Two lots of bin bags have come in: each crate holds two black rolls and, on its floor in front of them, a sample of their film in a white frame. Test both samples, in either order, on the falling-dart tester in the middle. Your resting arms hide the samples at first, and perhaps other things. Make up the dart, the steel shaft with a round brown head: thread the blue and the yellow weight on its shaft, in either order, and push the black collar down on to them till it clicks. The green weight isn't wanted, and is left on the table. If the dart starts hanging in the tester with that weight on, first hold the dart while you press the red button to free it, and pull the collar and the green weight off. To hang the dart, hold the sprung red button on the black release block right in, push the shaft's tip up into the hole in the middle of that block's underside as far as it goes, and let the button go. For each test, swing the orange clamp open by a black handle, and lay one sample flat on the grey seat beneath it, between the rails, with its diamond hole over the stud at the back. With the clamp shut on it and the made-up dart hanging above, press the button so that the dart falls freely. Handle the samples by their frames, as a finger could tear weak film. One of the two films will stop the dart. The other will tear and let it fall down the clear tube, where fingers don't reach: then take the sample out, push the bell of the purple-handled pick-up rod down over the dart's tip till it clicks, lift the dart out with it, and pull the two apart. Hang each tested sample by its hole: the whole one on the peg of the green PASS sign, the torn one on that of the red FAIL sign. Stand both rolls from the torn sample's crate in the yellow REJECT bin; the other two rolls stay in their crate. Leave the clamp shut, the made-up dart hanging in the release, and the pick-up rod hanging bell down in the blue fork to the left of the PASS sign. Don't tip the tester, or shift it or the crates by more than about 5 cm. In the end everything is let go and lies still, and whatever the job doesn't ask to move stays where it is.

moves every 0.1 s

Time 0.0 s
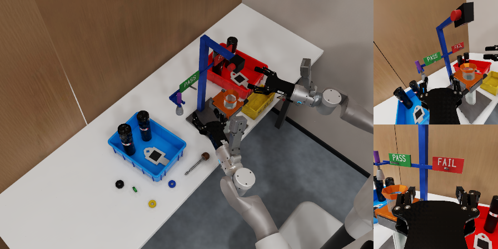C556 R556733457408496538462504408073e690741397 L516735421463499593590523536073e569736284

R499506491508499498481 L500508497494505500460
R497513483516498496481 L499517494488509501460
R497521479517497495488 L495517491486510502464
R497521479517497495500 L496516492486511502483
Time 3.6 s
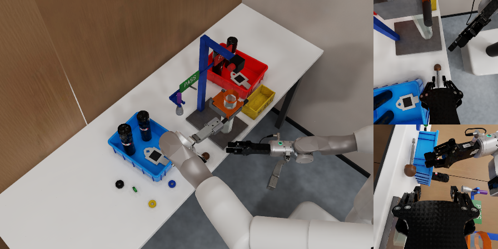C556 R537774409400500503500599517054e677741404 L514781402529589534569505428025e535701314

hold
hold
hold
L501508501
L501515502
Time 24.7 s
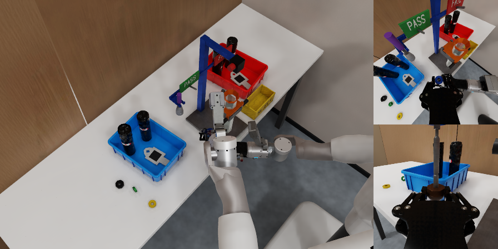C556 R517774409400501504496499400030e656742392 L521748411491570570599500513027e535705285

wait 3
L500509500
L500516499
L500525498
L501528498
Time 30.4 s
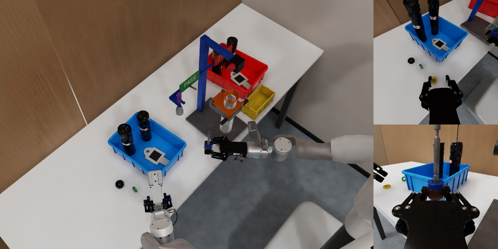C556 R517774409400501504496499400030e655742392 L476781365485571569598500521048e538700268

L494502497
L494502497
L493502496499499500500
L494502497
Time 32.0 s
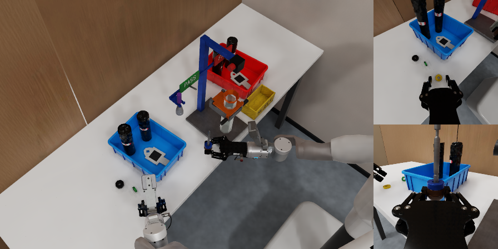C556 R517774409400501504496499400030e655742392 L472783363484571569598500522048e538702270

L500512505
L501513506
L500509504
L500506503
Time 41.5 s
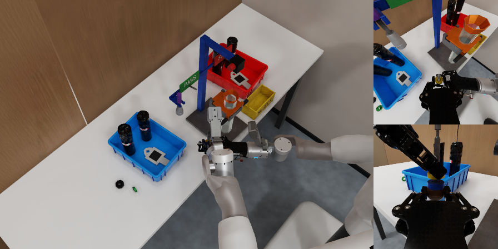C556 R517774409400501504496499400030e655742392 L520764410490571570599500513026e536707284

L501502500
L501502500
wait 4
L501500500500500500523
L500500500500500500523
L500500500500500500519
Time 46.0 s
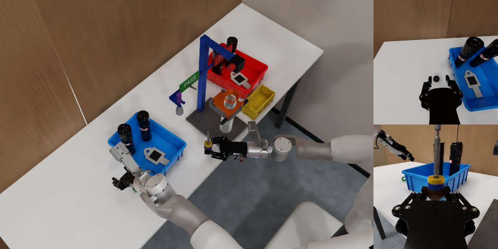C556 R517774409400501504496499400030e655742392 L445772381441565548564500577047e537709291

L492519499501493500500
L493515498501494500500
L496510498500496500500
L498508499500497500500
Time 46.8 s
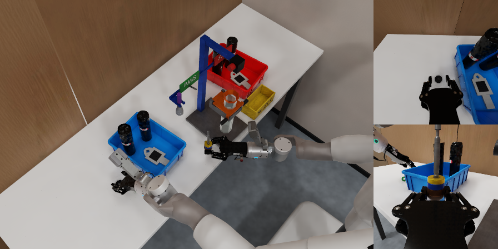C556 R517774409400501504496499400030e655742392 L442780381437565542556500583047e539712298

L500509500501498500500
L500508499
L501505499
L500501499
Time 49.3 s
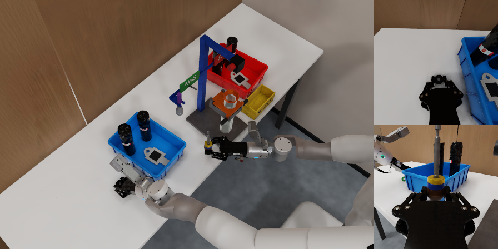C556 R517774409400501504496499400030e655742392 L441791382436564542555500584029e541713309

L499500499500500500472
L499500499
L500500499
hold
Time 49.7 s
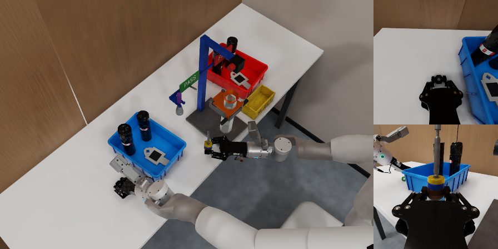C556 R517774409400501504496499400030e655742392 L441791381436564542554500584029e541713309

hold
L500489500
L501478500
L511463505501505501490
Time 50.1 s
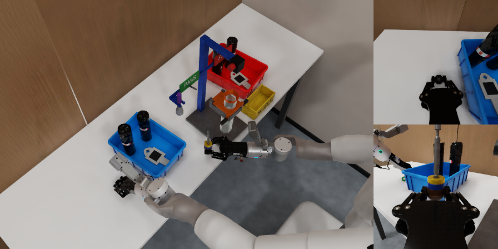C556 R517774409400501504496499400030e655742392 L442786381437565542555501583029e540713303

L523455509501510501490
L530453510501513501490
L533453510501514501490
L535454510501514501490
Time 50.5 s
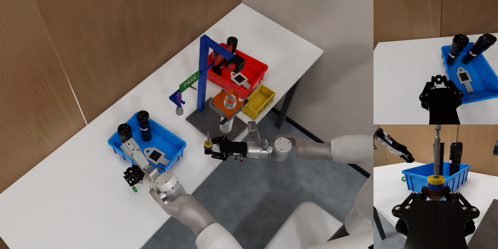C556 R517774409400501504496499400030e655742392 L455768385445565553569501572029e538709286

L535455510501514501490
L533465510501513500490
L531474509501511500490
L530479509501510500490
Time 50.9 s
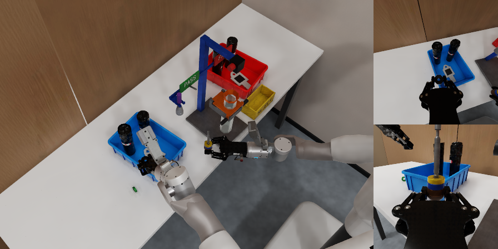C556 R517774409400501504496499400030e655742392 L469756389455565561581500559029e537705278

L531483509501509501490
L533487509501509501490e503500491
L536490510500510500490
L521493507501506500490
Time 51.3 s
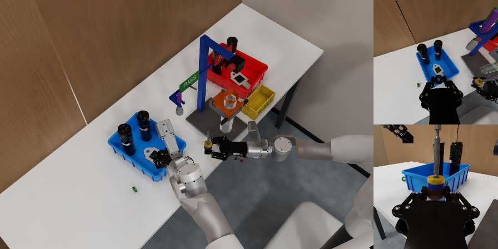C556 R517774409400501504496499400030e655742392 L482752392463565567588500548029e537704274

L521492507501506500490
L529491507500508500490
L536489510500509501490
L523494506501506501490
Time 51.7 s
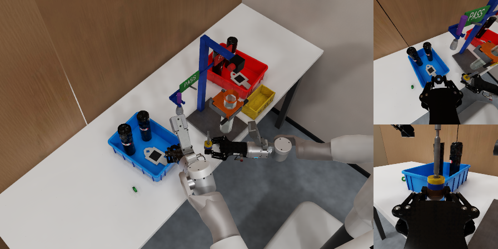C556 R517774409400501504496499400030e655742392 L492749395470565570592500539029e537703272

L523494507501506500490
L529493507500508500490
L537490510500510500490
L522492506500506501490
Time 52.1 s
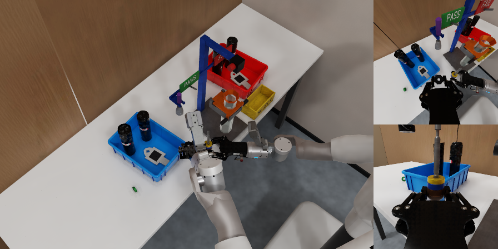C556 R517774409400501504496499400030e655742392 L504747398478565573596500529029e537703271

L520491507501506501490
L524491508501507500490
L525491508501507500490
L520492507501505501490
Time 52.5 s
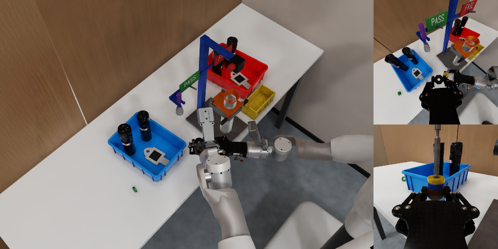C556 R517774409400501504496499400030e655742392 L512745400484565574598500521029e537702271

L517493506501505501490
L510494504501503500490
L507494504500502500490
L508494504500502501490
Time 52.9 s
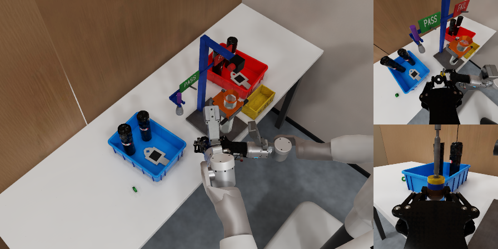C556 R517774409400501504496499400030e655742392 L516744401487565575598500518029e537702272

L510493505501503501490
L509495504
L508495504501502500490
L509495504501503500490
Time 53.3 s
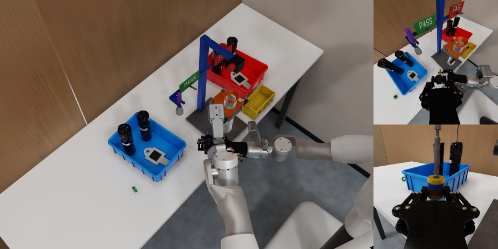C556 R517774409400501504496499400030e655742392 L519743401488565575599500516029e537702272

L508495504
L504496503
L503496503
L502496502
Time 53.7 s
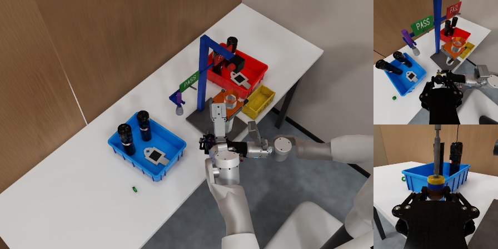C556 R517774409400501504496499400030e655742392 L521743402489565575599500514029e537702272

L502497502
L501497502
L501497502
L501497502
L501498501
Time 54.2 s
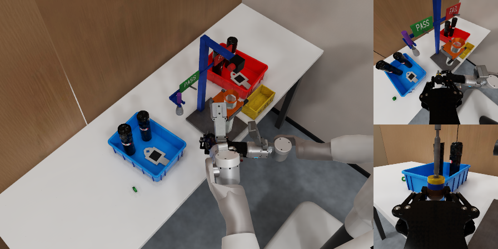C556 R517774409400501504496499400030e655742392 L521742402489565575599500514029e537702273

hold
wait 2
L499500509
L498501517
L497501520
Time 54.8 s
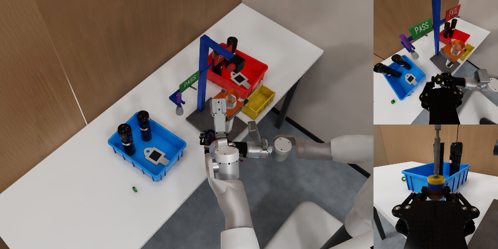C556 R517774409400501504496499400030e655742392 L521742406490564576599500513029e536703276

L497501517
L497501514
L498501507
hold
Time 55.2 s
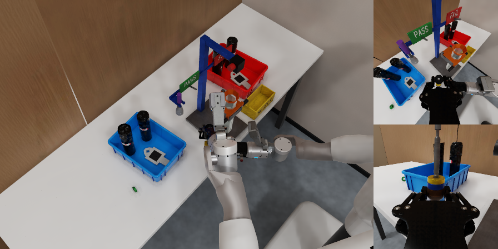C556 R517774409400501504496499400030e655742392 L520743411490564576599500513029e536705281

L499505499
L499508499
L499509499
L500510498
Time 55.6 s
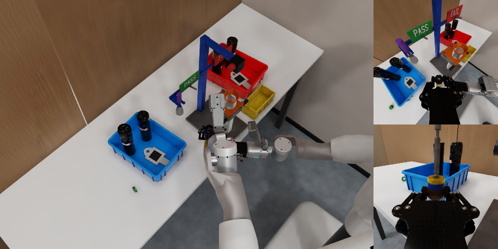C556 R517774409400501504496499400030e655742392 L520744411490564576599500513029e536705281

L500510499
L500511498
L500509498
L500507498
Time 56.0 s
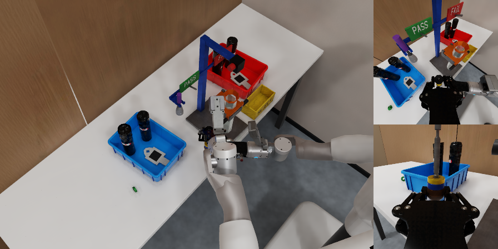C556 R517774409400501504496499400030e655742392 L520746411490564576599500513029e536706281

L500505498
L500504499
L500504499
L500503499
L500503499
L500503499
L500502499
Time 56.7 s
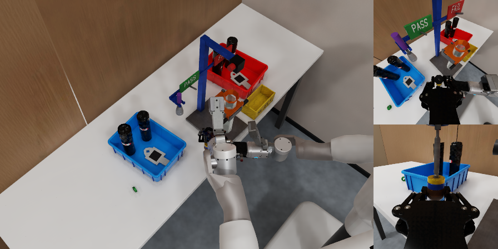C556 R517774409400501504496499400030e655742392 L520747411490564576599500513029e536706281

hold
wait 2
L500507500
L500514499
L501521499
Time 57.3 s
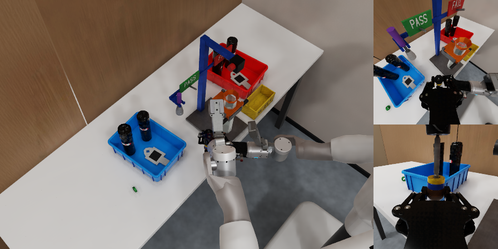C556 R517774409400501504496499400030e655742392 L520751411489564576599501513029e537707281

L502523499
L502521499
L501519498
L501516499
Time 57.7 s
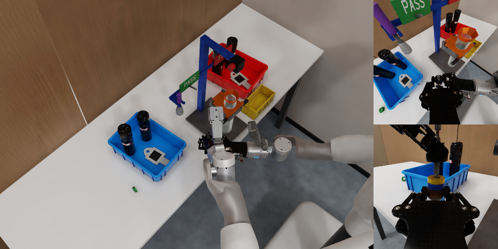C556 R517774409400501504496499400030e655742392 L520759410489564576599500513029e538709281

L501513499
L501507500
L501506500
L501507500
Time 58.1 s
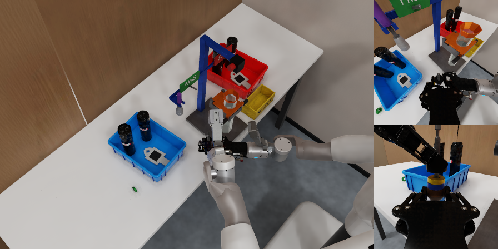C556 R517774409400501504496499400030e655742392 L520762410489564576599500513029e539710281

L500507500
L500507500
L500508500
L500506500
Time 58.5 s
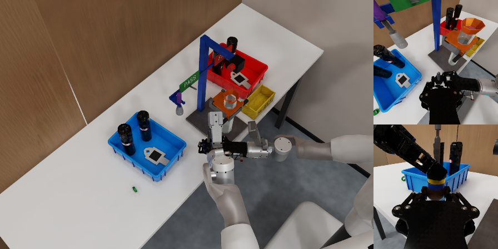C556 R517774409400501504496499400030e655742392 L521764411490564576599500513029e539710281

L500504499
L500503498
L500503498
L500503499
L500503499
L500503498
L500503499
L500502499
L500502499
L500502499
L500502499
L500502499
L500502499
L500502499
L500502499
L500502499500500500520
L500502499500500500520
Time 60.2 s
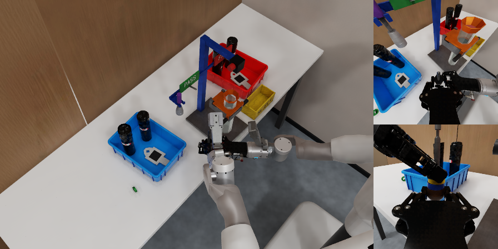C556 R517773409400500504496499400030e655742392 L521766410490564576599500513038e539711281

L500501499500500500516
R502507501 L498495502
R502507501 L498495502
R502505501 L499495502
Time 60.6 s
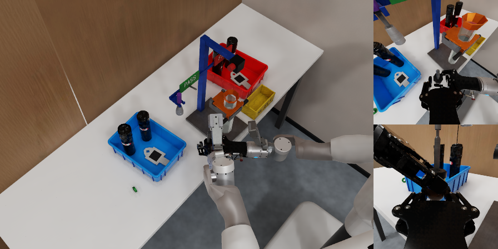C556 R517773409400500504496499400030e655742392 L521766410490565576599500513047e539711281

R501503501 L499496502
R501502501 L499498501
hold
L501496490
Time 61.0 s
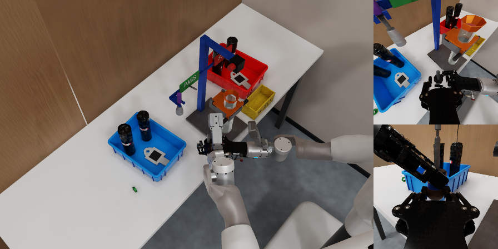C556 R517774409400501504496499400030e655742392 L521766410490564576599500513047e539711281

L502494480
R501494500 L504487474503501500500
R502486500 L505481472506502500500
R501481501e510500513 L504480473506502500500
